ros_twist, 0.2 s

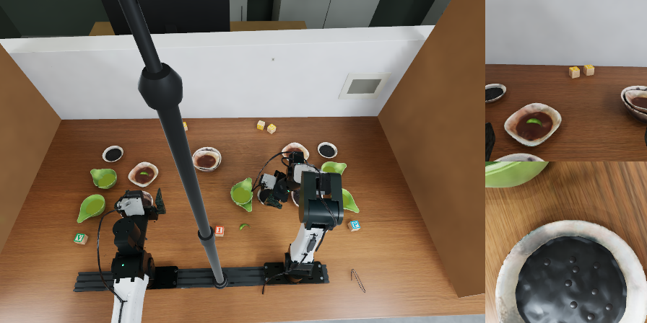R 307 -194 38, 16 47 -87, 94 -33 -1, 100. L 242 255 191, 100 3 -8, 3 -100 2, 101. Camera -175 -49 995, 55 -4 -83, -4 -100 2

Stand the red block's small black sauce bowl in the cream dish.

right_twist: {linear: {x: 0.003, y: 0.001, z: -0.026}, angular: {x: 0.00, y: -0.01, z: 0.00}}
right_gripper: {position: 0.101}
left_twist: {linear: {x: 0.000, y: 0.000, z: 0.000}, angular: {x: 0.00, y: 0.00, z: 0.00}}
left_gripper: {position: 0.101}
